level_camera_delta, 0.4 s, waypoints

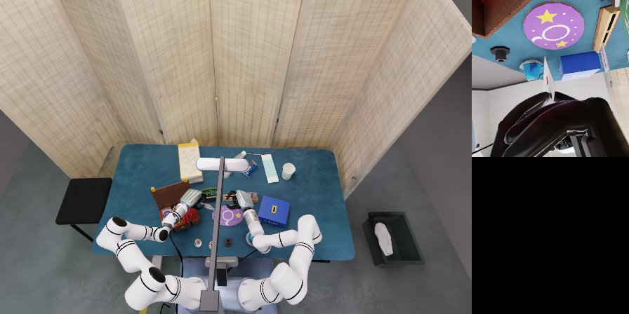R -21 1214 548, -94 32 7, 3 -10 99, 24, tips -22 103 112, -42 123 137, -43 79 93, -54 79 74, -68 84 61. L -141 1261 553, 79 59 -16, 31 -15 94, 1, tips 25 101 108, 51 106 129, 49 78 87, 63 78 74, 72 83 55. Camera 1402, 2 83 56, 100 -2 0

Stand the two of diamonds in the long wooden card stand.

R500500500500500500507t500500499i500500500m500500500r500500500 L545505503492483485499t500500500i500500500
